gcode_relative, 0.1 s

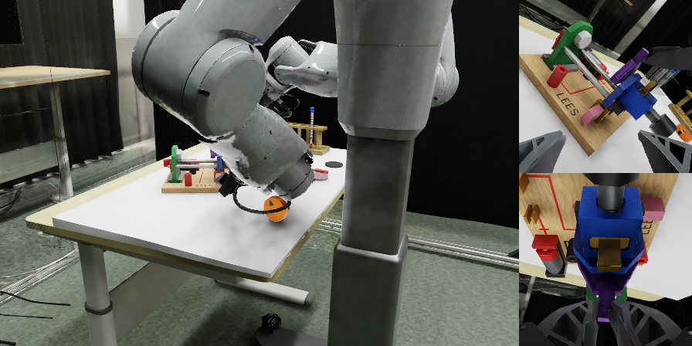R 406 -164 133, 64 32 -70, -45 89 0, 12. L 312 -66 85, 73 -62 -29, -37 -72 59, 54. Camera -139 736 389, 41 -85 -32, -90 -43 0

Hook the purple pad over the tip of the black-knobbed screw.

T1 G91 G1 X0.2 Y0.1 Z-1.0 A0.0 B0.0 C0.0 S0.0
T2 G91 G1 X0.0 Y0.0 Z0.0 A0.0 B0.0 C0.0 S55.0
